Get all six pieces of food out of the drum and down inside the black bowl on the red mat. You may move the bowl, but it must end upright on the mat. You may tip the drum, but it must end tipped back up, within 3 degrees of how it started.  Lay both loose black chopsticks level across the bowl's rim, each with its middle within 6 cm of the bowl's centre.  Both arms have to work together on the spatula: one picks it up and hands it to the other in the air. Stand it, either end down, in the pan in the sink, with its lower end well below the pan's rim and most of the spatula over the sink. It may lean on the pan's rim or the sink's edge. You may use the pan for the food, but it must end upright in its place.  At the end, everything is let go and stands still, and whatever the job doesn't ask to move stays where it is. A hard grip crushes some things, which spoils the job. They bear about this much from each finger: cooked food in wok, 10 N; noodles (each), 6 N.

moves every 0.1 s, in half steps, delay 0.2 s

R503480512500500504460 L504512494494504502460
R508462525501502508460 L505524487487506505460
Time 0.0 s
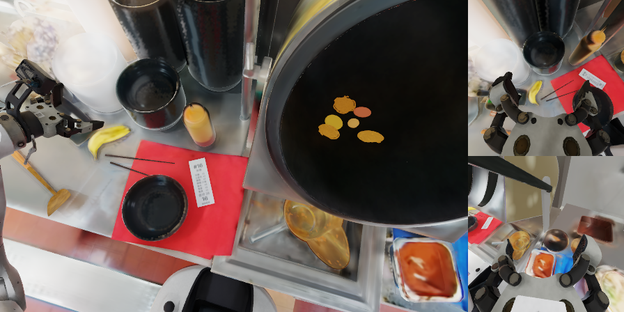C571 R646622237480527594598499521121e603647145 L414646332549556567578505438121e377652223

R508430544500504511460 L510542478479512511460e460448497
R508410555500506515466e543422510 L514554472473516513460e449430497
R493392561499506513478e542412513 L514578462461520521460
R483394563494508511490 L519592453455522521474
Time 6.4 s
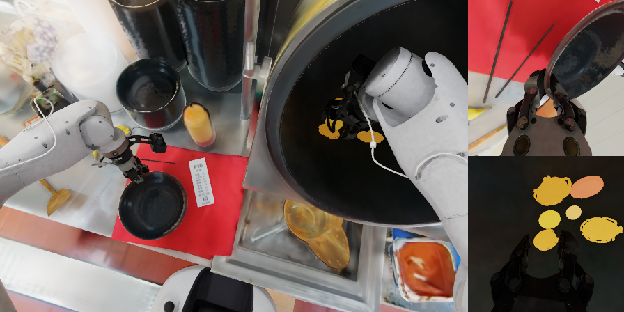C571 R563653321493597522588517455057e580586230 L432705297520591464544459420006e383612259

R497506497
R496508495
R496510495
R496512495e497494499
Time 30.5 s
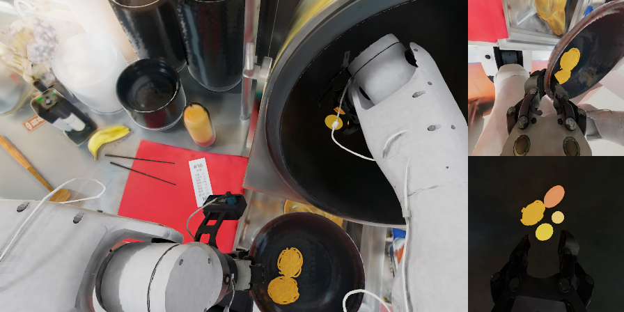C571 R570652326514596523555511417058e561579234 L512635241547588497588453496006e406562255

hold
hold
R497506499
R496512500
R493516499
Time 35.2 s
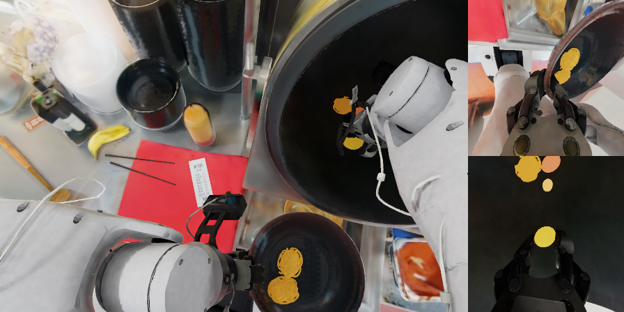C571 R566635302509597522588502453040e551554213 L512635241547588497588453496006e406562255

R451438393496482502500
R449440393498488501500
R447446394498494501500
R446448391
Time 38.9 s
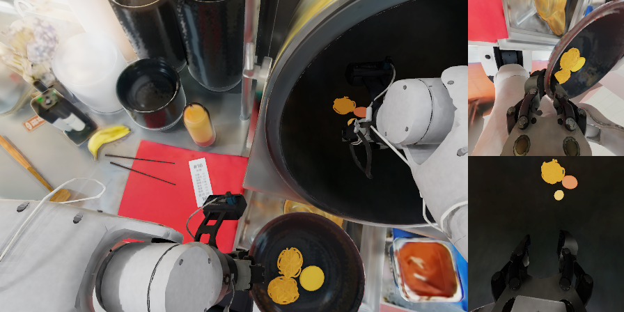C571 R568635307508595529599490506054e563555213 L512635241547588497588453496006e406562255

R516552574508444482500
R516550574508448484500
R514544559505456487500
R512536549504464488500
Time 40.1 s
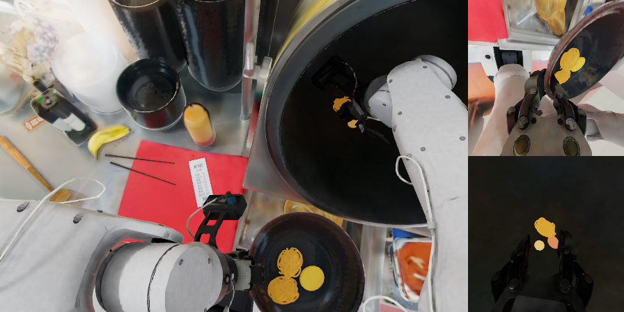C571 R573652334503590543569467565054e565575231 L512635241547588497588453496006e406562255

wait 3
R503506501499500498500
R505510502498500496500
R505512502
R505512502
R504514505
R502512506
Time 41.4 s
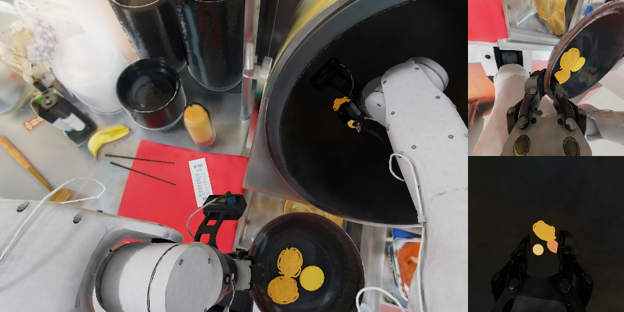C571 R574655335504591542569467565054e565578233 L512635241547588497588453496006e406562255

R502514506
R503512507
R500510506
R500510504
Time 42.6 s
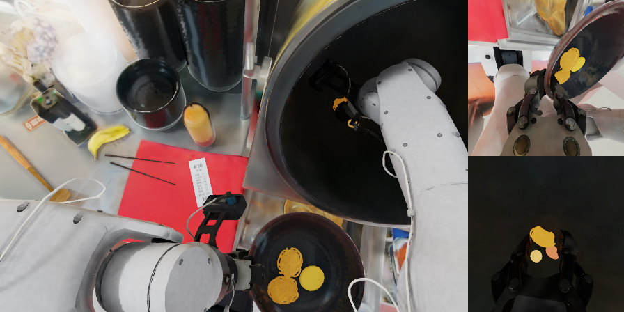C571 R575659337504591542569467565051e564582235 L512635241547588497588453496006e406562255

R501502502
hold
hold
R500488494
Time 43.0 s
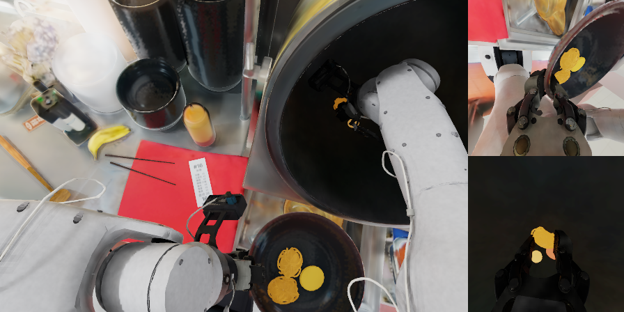C571 R575659338504591542569467565037e564582235 L512635241547588497588453496006e406562255

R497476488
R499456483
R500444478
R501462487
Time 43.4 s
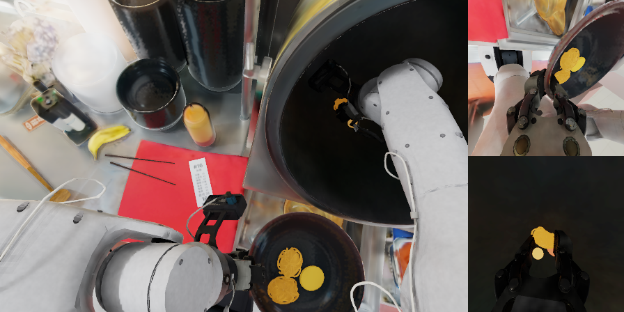C571 R574655335504591542568467565037e564579233 L512635241547588497588453496006e406562255

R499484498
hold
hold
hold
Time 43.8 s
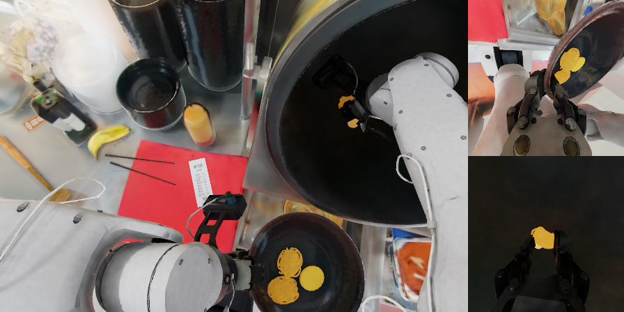C571 R574651334504591542568467565037e565574230 L512635241547588497588453496006e406562255

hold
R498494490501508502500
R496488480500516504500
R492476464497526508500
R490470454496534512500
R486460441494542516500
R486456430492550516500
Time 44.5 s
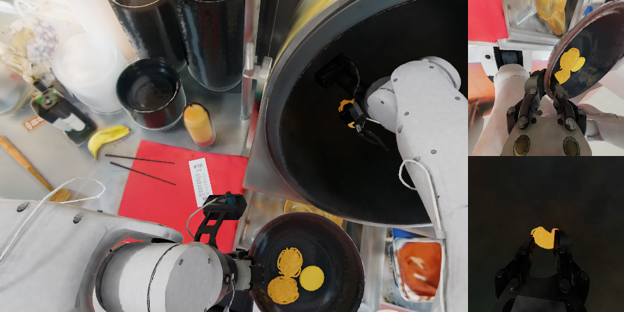C571 R573648328506591540579471554037e565570227 L512635241547588497588453496006e406562255

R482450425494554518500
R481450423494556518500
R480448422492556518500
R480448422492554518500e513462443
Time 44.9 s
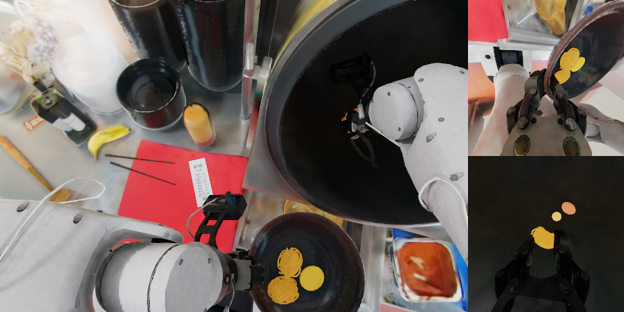C571 R570640314508594532597485520037e565560218 L512635241547588497588453496006e406562255

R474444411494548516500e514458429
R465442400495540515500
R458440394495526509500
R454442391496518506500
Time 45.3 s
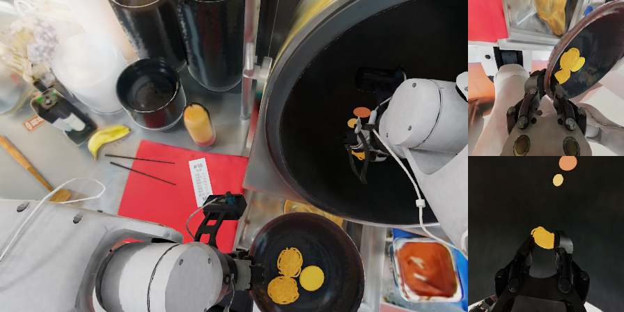C571 R565631296507597523598497482037e566552205 L512635241547588497588453496006e406562255

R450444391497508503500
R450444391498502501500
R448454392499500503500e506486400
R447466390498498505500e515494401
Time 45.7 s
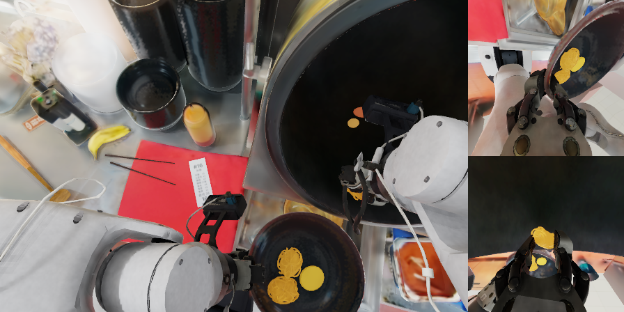C571 R555620274505598519596501470037e565544187 L512635241547588497588453496006e406562255

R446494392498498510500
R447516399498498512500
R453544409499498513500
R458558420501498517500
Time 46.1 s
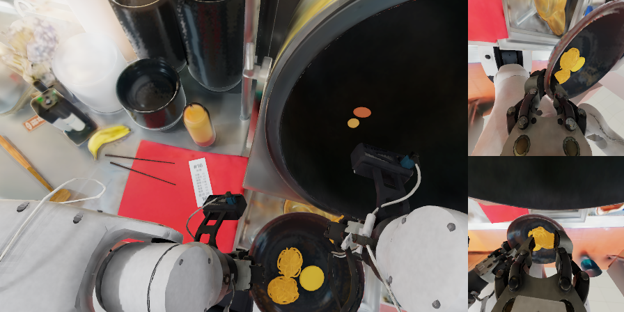C571 R544616252500599516595505470037e567543168 L512635241547588497588453496006e406562255

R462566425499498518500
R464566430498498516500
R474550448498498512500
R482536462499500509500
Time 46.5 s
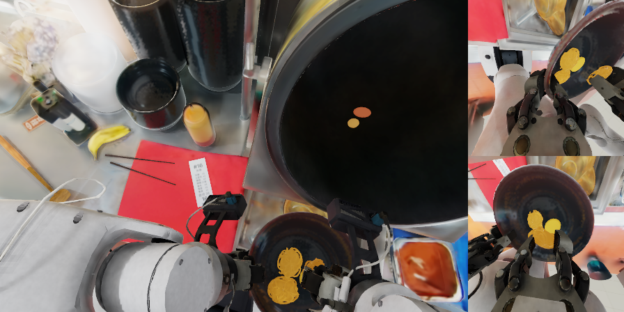C571 R535628237488598516594517471037e573546158 L512635241547588497588453496006e406562255

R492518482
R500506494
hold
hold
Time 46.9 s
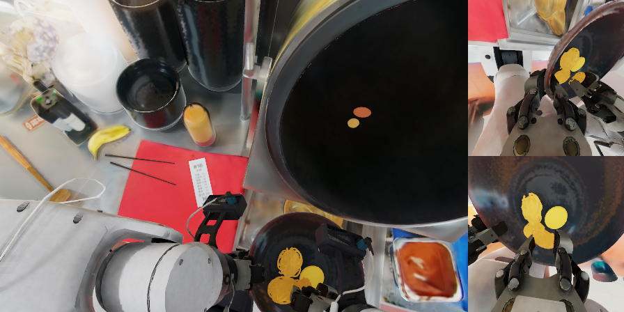C571 R532634230482597515593521471037e577549154 L512635241547588497588453496006e406562255

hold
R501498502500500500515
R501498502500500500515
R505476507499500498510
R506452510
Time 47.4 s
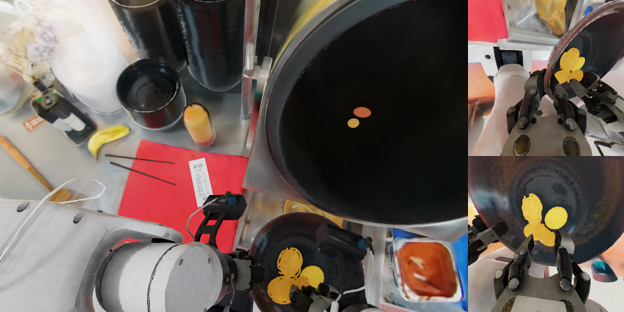C571 R532634230482597515593521471045e577549154 L512635241547588497588453496006e406562255

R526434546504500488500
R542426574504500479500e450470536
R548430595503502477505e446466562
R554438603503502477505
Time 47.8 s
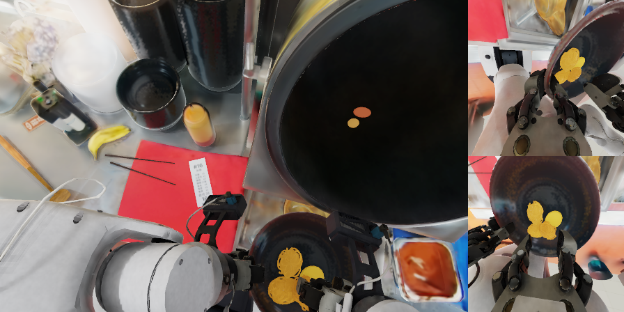C571 R536624236488598515595516472051e574547156 L512635241546588497588453496006e406562255

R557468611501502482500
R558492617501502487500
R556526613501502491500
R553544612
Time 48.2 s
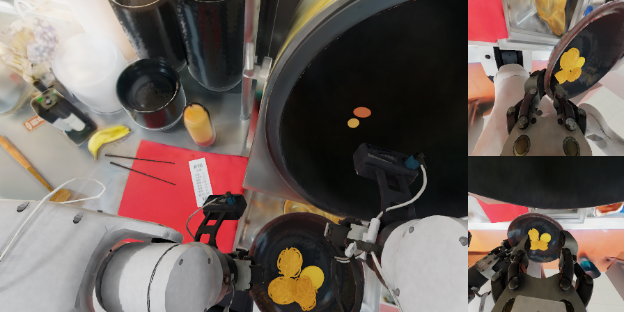C571 R547613258502598519596503472055e566543171 L512635241546588497588453496006e406562255

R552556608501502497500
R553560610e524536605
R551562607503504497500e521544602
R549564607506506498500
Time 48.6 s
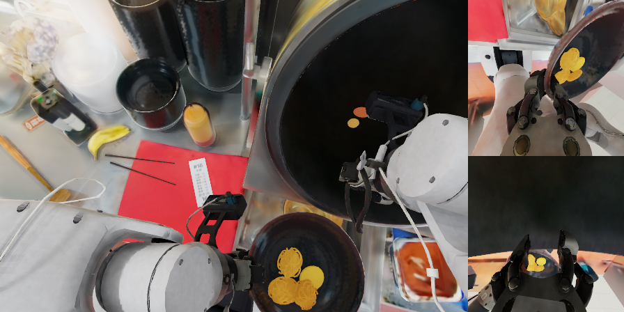C571 R559621281507598521596500471055e567546191 L512635241546588497588453496006e406562255

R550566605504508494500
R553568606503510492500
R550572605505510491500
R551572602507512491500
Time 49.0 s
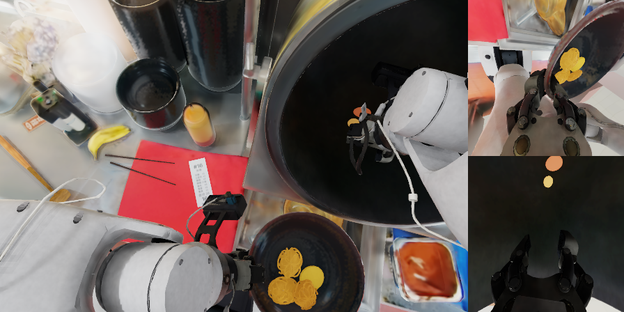C571 R569632303511596525594498466055e569556210 L512635241546588497588453496006e406562255

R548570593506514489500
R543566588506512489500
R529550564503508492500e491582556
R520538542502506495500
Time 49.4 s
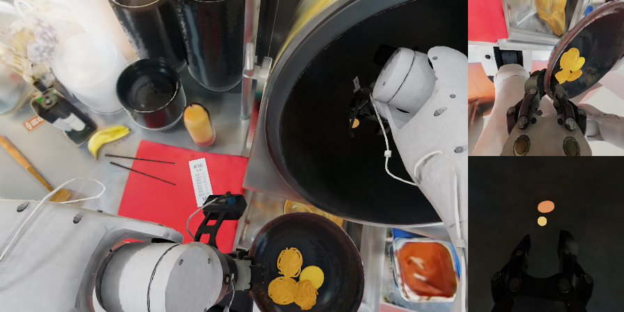C571 R580645323520594529590493458055e566571227 L512635241546588497588453496006e406562255

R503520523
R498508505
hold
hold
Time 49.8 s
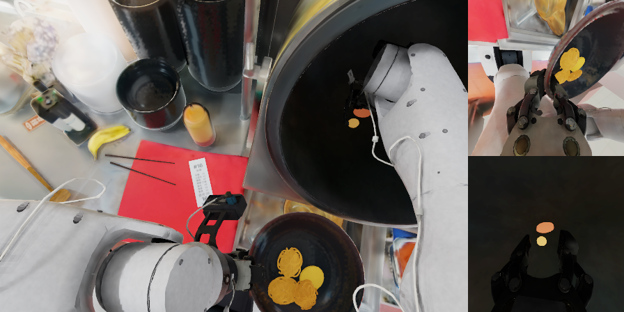C571 R584651331524592530589491455055e565582234 L512635241546588497588453496006e406562255

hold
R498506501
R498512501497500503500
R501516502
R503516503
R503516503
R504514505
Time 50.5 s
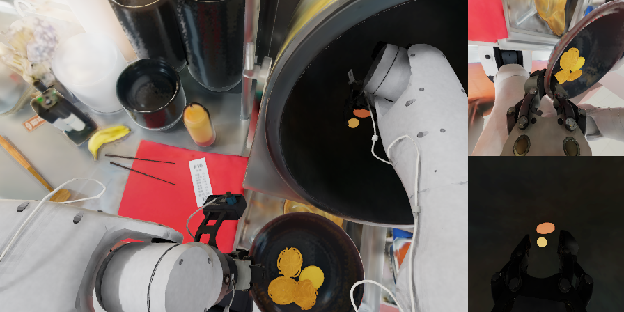C571 R584653331523593528589492455055e565584235 L512635241546588497588453496006e406562255

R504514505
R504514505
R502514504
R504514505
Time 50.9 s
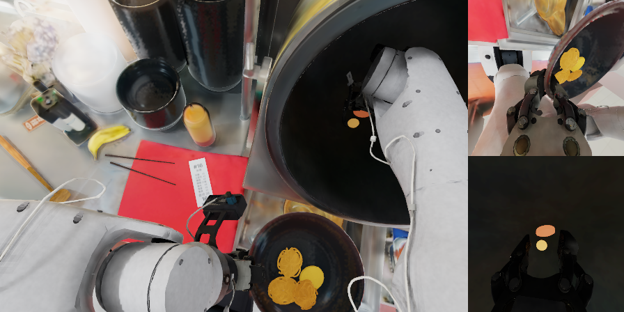C571 R585656331523593528589492455055e565586236 L512635241546588497588453496006e406562255

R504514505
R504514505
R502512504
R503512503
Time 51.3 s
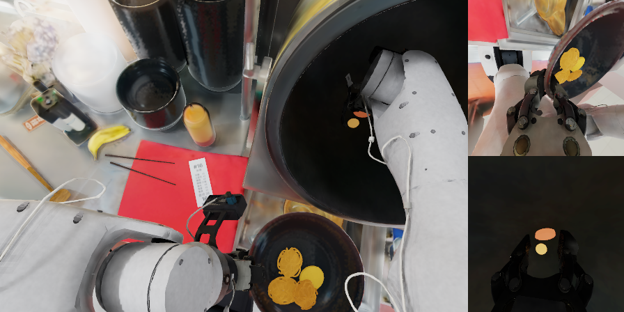C571 R585658332523593528589492455055e565588237 L512635241546588497588453496006e406562255

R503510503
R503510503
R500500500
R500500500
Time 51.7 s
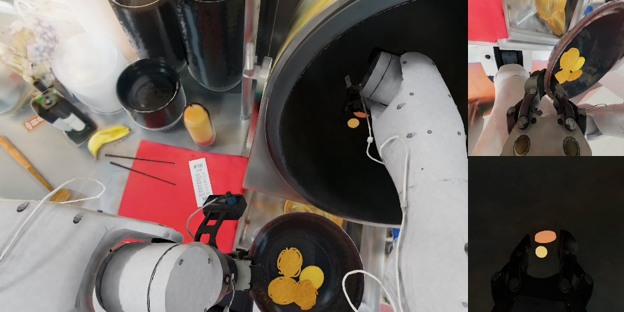C571 R586659333523593529589492455055e565589237 L512635241546588497588453496006e406562255

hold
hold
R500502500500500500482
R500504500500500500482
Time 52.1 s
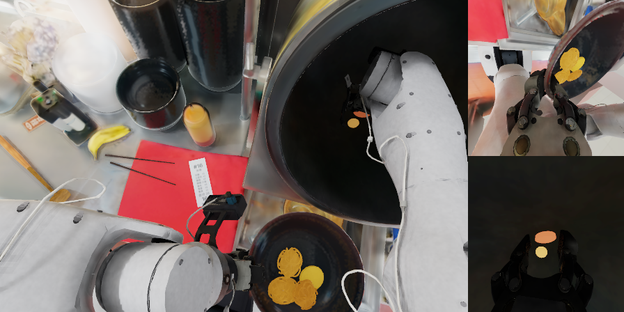C571 R586659333523593529589492455055e565589237 L512635241546588497588453496006e406562255

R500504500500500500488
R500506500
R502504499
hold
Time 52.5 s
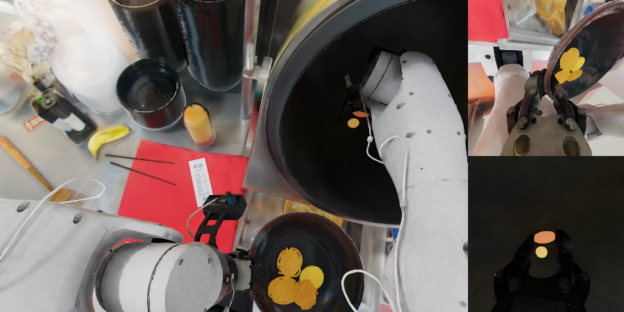C571 R586659333523593529589492455040e565589237 L512635241546588497588453496006e406562255

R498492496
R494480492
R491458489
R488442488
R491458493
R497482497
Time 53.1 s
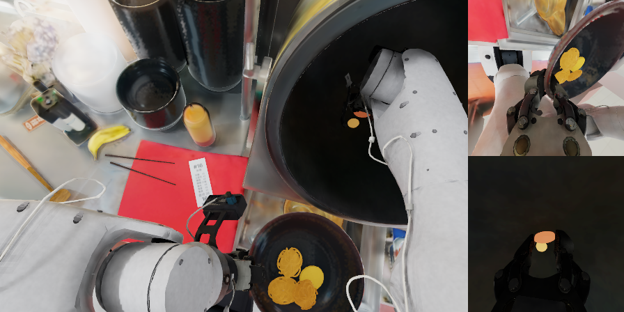C571 R584655331523593528589491455040e565585236 L512635241546588497588453496006e406562255

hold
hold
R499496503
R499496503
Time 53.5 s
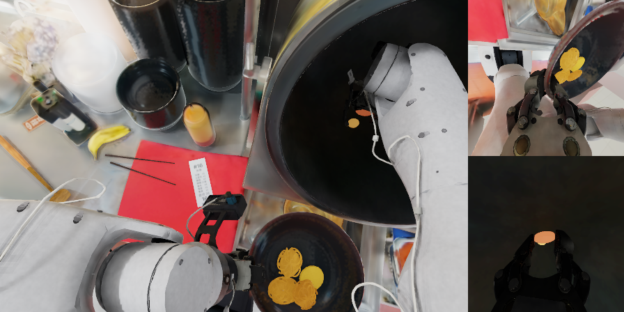C571 R584651330523593528589491455040e565582235 L512635241546588497588453496006e406562255

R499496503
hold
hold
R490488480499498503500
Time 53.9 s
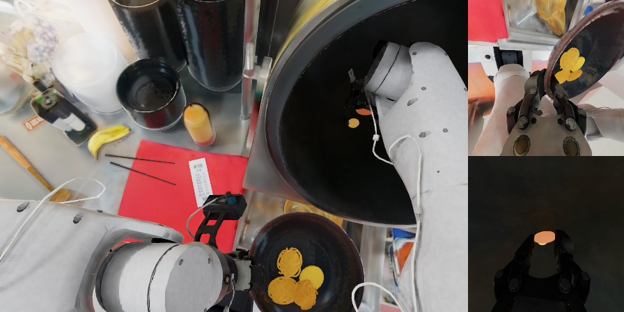C571 R584651330523593529589492455040e565582234 L512635241546588497588453496006e406562255

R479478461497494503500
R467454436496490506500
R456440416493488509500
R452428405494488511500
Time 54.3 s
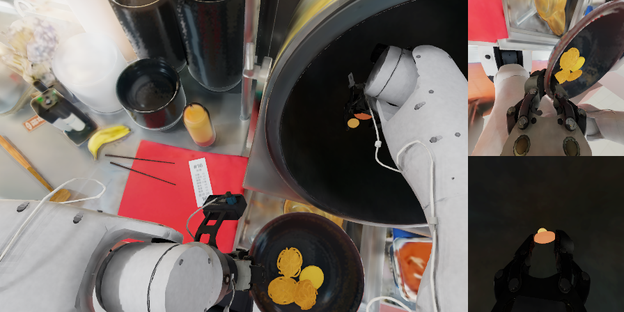C571 R580649325520594527590493457040e567575230 L512635241546588497588453496006e406562255

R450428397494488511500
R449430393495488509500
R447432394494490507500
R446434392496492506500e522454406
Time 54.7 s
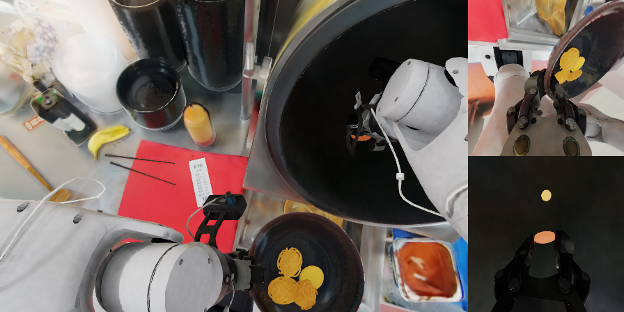C571 R570636305511597524594498465040e571559214 L512635241546588497588453496006e406562255

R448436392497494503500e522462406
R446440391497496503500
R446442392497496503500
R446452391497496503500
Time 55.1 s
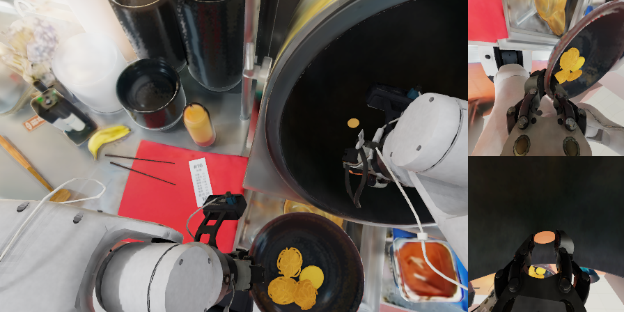C571 R559624283506598520595500469040e574550195 L512635241546588497588453496006e406562255

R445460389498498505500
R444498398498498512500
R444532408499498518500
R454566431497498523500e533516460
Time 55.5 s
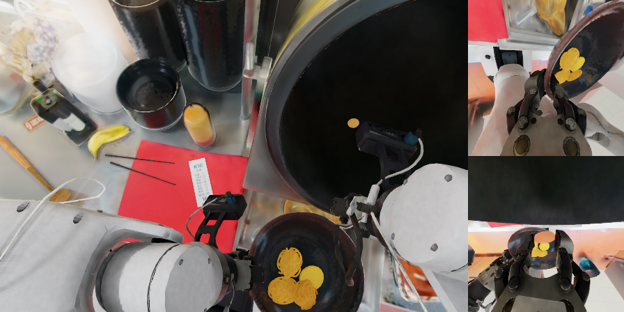C571 R548616261502599517595503470040e575546178 L512635241546588497588453496006e406562255

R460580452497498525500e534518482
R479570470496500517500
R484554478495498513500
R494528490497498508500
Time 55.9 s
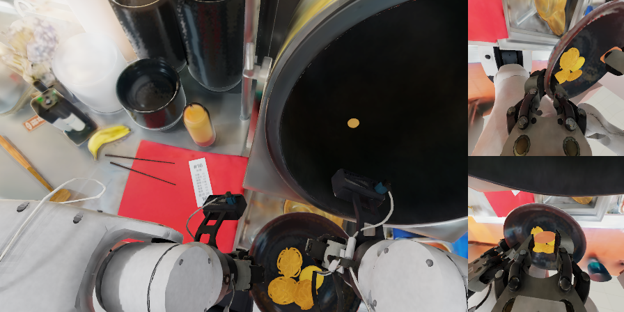C571 R538628248487598516594518471040e581548170 L512635241546588497588453496006e406562255

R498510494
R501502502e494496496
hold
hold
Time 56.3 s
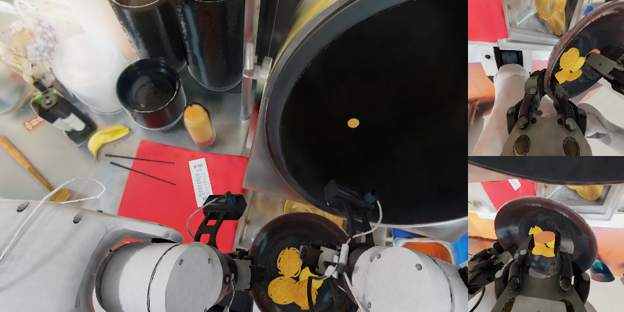C571 R537633246482597514593522472040e584550171 L512635241546588497588453496006e406562255

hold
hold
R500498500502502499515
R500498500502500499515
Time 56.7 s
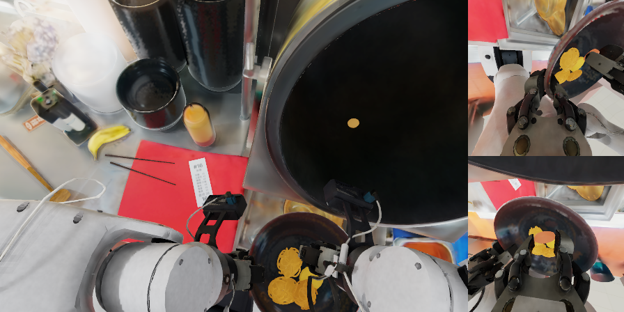C571 R537633246482597514593521472040e583550171 L512635241546588497588453496006e406562255

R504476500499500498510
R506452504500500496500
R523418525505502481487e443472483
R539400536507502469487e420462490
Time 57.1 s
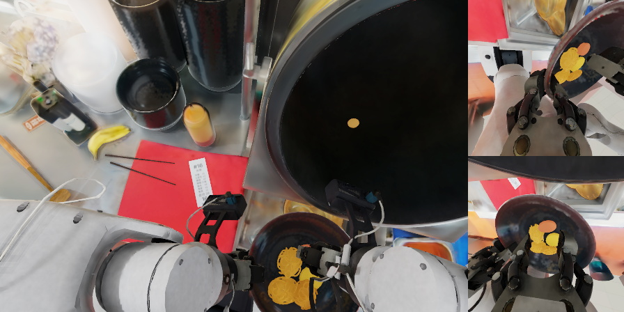C571 R537630246483598514594521471054e581549170 L512635241546588497588453496006e406562255

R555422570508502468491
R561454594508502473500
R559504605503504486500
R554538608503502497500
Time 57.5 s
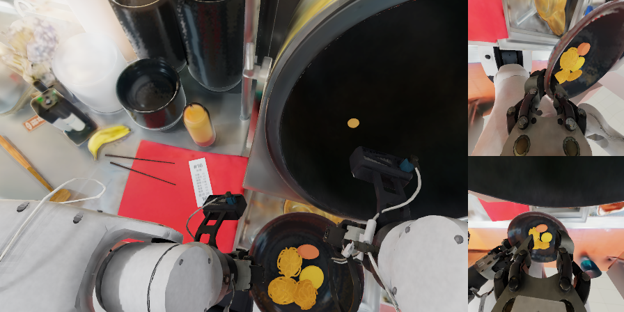C571 R546614256501598518596504472041e571544172 L512635241546588497588453496006e406562255

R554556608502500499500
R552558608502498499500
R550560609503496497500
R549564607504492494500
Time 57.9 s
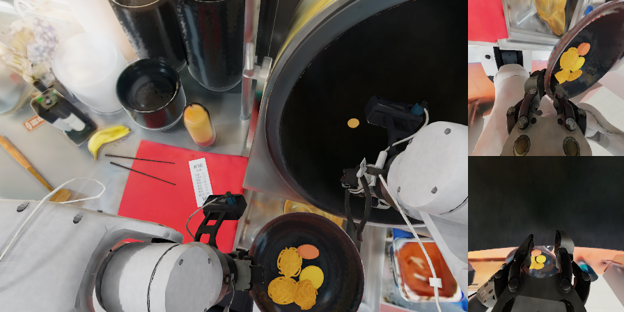C571 R558620278506598521596500472041e570546189 L512635241546588497588453496006e406562255

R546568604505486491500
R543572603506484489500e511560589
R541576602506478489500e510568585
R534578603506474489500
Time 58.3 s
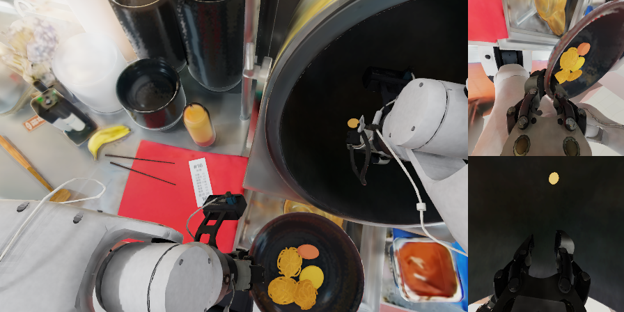C571 R568632300510596526598495480041e571555208 L512635241546588497588453496006e406562255

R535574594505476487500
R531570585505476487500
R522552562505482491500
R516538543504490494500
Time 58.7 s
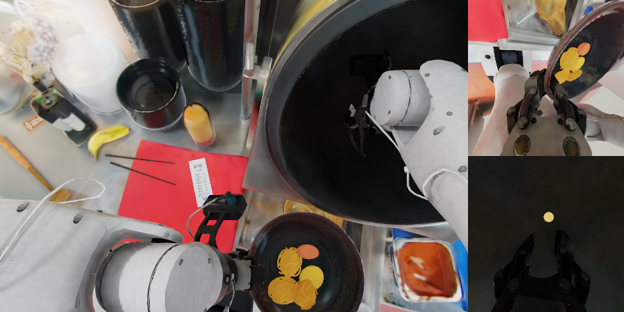C571 R576646320513594532599487498041e571568223 L512635241546588497588453496006e406562255

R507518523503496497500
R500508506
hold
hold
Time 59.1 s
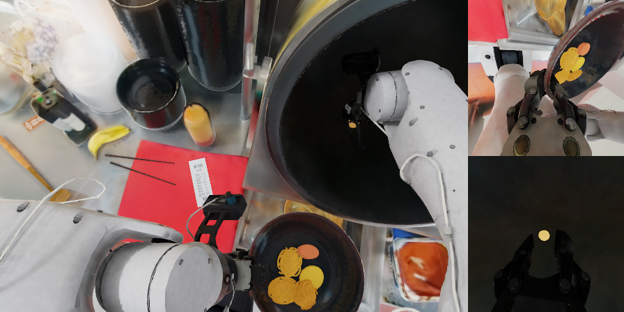C571 R579653328515592535598483505041e570575229 L512635241546588497588453496006e406562255

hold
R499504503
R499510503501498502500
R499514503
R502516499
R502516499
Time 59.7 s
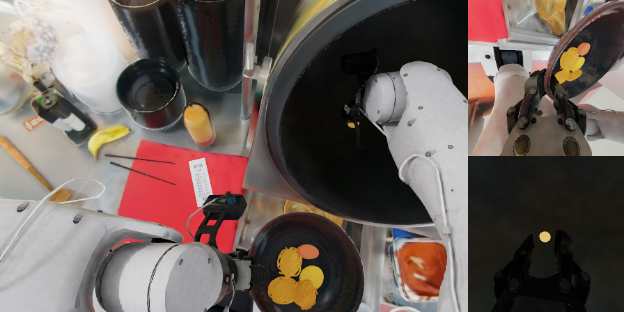C571 R578654328514592536598483505041e570576229 L512635241546588497588453496006e406562255

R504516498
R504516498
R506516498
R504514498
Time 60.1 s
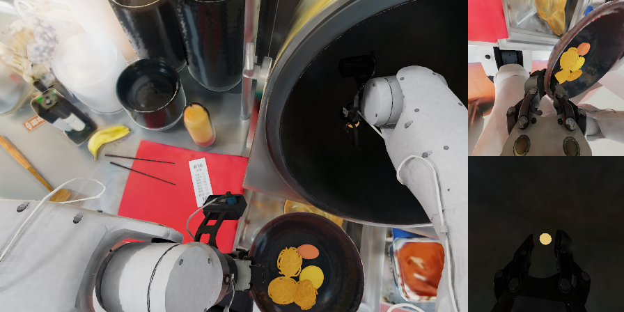C571 R578656328514592536598483506041e570577230 L512635241546588497588453496006e406562255

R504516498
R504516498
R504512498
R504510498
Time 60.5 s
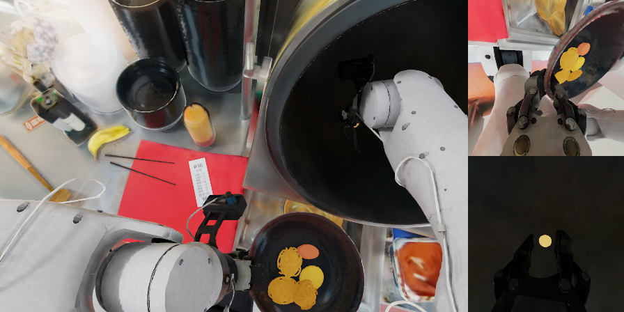C571 R579659328514592536598483506041e570578230 L512635241546588497588453496006e406562255

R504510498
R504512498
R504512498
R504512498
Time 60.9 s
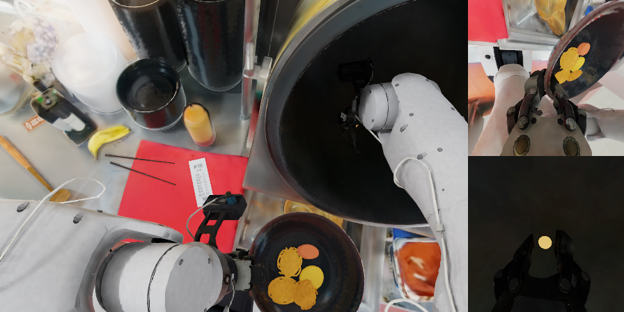C571 R579661328514592536598483506041e571578230 L512635241546588497588453496006e406562255

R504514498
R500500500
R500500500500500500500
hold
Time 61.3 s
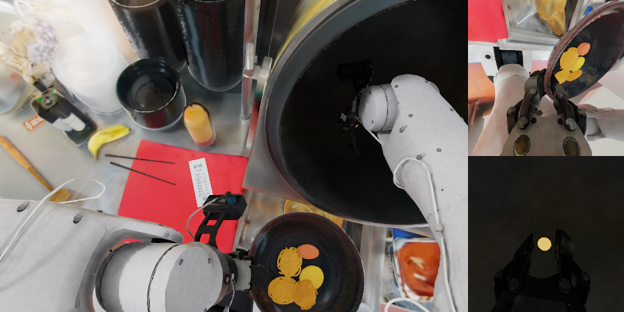C571 R580661329514592536598483505041e571579231 L512635241546588497588453496006e406562255

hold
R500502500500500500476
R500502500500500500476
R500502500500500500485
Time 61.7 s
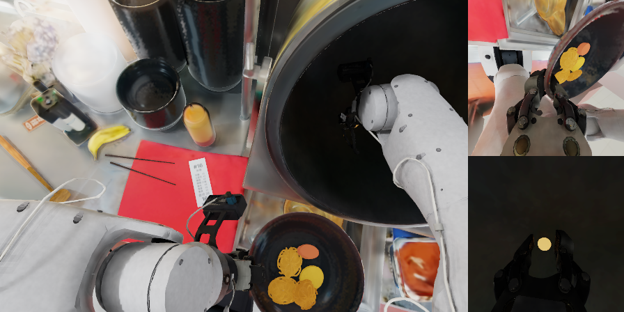C571 R580661329514592537598483506037e571579231 L512635241546588497588453496006e406562255

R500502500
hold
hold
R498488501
